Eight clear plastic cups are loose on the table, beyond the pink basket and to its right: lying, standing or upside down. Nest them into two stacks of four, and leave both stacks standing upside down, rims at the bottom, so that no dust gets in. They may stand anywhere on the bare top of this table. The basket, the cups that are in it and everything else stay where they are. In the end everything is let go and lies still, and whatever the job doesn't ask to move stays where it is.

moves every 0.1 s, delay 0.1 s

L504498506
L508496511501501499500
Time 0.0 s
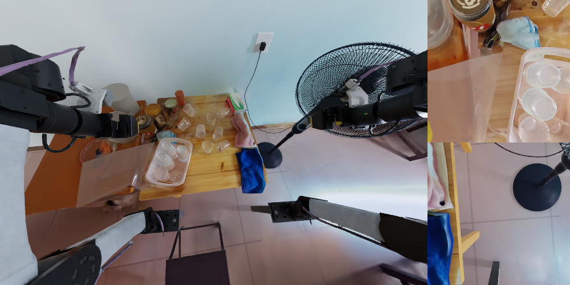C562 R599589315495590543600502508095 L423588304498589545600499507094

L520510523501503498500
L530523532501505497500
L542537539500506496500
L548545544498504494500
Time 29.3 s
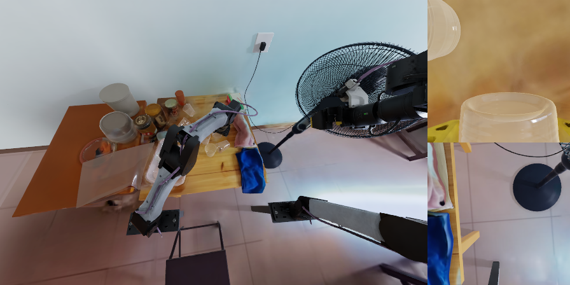C562 R599589315495590543600502508095 L508656349490594532593520470054

L503497500
L503497500
L503497500
L503497500
L503497500
L503497500
L503497500
L503497500
L501484498500501499500
L499471495499502500500
L499453497499504498500
L499439499500507496500
L503440487498513496500
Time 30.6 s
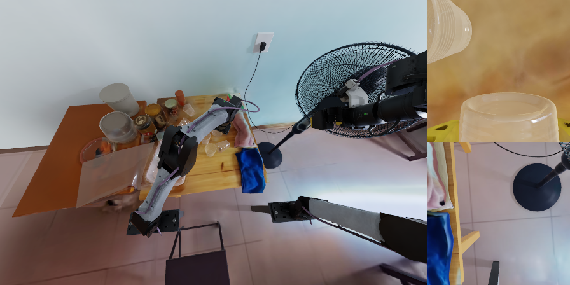C562 R599589315495590543600502508095 L508647349491594533593520470054

L506448471495519497500
L503471450491524500500
L502490437489528501500
L501506425488532501500
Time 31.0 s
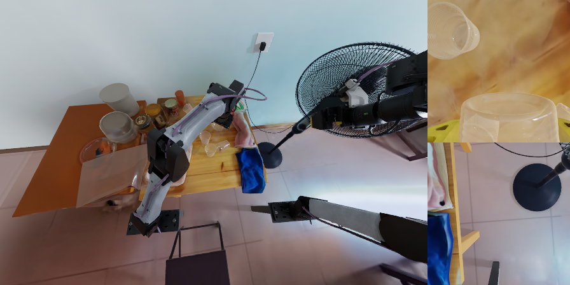C562 R599589315495590543600502508095 L508629342499594533588517456054

L505510427490534499500
L506510432492534496500
L507507436493535495500
L507507437494535494500
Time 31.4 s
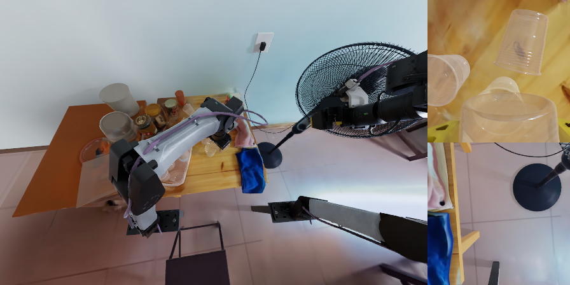C562 R599589315495590543600502508095 L505629316505598521570512429054

L507507437495536493500
L509512438496536492500
L512515441497536491500
L512536455496532492500
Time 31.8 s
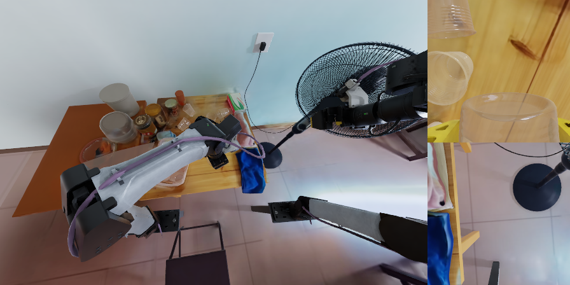C562 R599589315495590543600502508095 L504630296515598515543507410054

L510554467495528493500
L505570482494520496500
L502575492493515497500
L506562499494510497500
